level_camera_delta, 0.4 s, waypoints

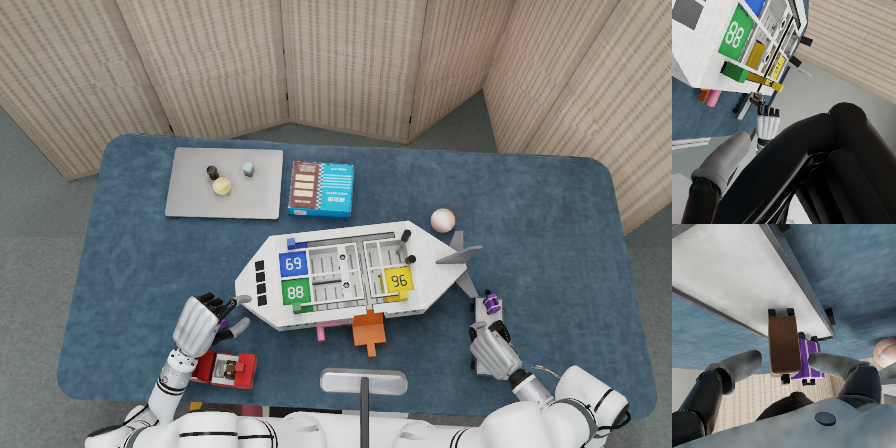R 381 1271 282, 30 68 67, -87 -9 49, 38, tips 2 95 126, -7 129 147, -14 80 85, -30 80 74, -46 82 67. L -171 1081 276, 90 31 31, 14 -88 46, 53, tips 10 88 132, 27 135 147, 22 86 74, 40 82 70, 57 84 61. Camera 1337, 1 92 40, 100 -1 0

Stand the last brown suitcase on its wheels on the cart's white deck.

R506456499488510517506t500501499i500500500 L489501485479486518506t500501499i500500500r500500500l500500500
